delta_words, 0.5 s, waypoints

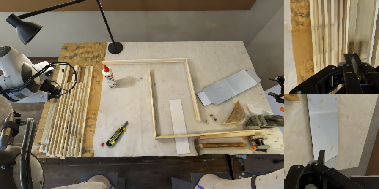R 709 732 411, -29 67 68, -26 -74 62, 89. L -453 717 341, 2 100 1, -100 2 -2, 9. Camera 926, 0 90 44, 100 0 0

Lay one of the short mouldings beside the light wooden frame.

R right 0 open 1 L right 202 up 77 away 3 tipnear 1 ccw 2 tipleft 3 close 9
